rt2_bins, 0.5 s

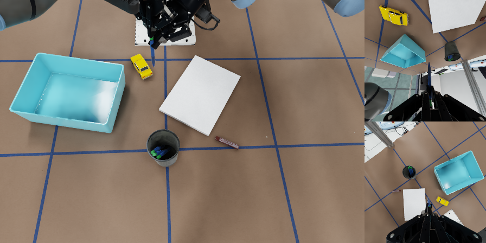R 406 -38 361, 0 0 -100, -58 -81 0, 0. L 400 -34 316, 57 -65 -50, 75 66 0, 10. Camera 847 -9 802, -41 7 -91, 6 100 5

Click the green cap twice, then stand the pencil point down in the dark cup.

0 128 128 123 128 128 128 255 128 128 128 128 128 128 254
